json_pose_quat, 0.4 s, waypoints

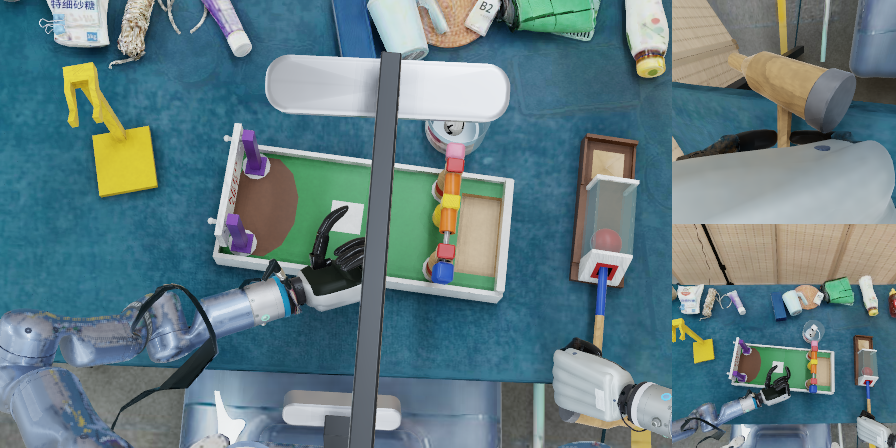R 183 -354 45, 21 -40 -89, 8 92 -39, 11, tips -5 99 110, -22 107 140, -25 79 89, -39 79 74, -58 82 68. L 377 -4 128, 97 -13 20, -3 -89 -45, 36, tips 4 93 124, 24 123 145, 24 77 86, 39 75 74, 56 75 66. Camera 32 7 1244, 28 2 -96, 6 -100 0
{"right": {"position": [0.183, -0.354, 0.045], "rotation": [0.113, 0.016, 0.973, -0.202], "gripper": 0.011, "thumb": [-0.005, 0.099, 0.110], "index": [-0.022, 0.107, 0.140], "middle": [-0.025, 0.079, 0.089], "ring": [-0.039, 0.079, 0.074], "little": [-0.058, 0.082, 0.068]}, "left": {"position": [0.377, -0.004, 0.128], "rotation": [0.130, -0.605, 0.191, -0.762], "gripper": 0.036, "thumb": [0.004, 0.093, 0.124], "index": [0.024, 0.123, 0.145], "middle": [0.024, 0.077, 0.086], "ring": [0.039, 0.075, 0.074], "little": [0.056, 0.075, 0.066]}}

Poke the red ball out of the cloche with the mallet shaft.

{"right": {"position": [0.244, -0.360, 0.044], "rotation": [0.114, 0.016, 0.973, -0.202], "gripper": 0.000}, "left": {"rotation": [0.130, -0.605, 0.190, -0.762], "gripper": 0.043, "index": [0.024, 0.122, 0.145]}}
